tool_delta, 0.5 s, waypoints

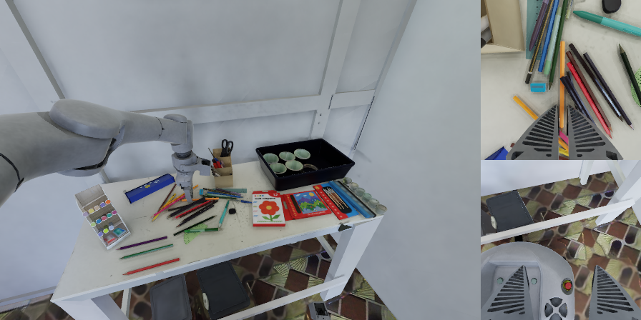R 235 926 189, -2 96 26, 100 2 2, 119. L -222 627 584, -7 100 4, 7 4 -100, 15. Base. Camera 647, 0 59 81, 100 1 0

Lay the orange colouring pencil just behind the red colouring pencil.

R500500500500500500500 L501500504500500500501
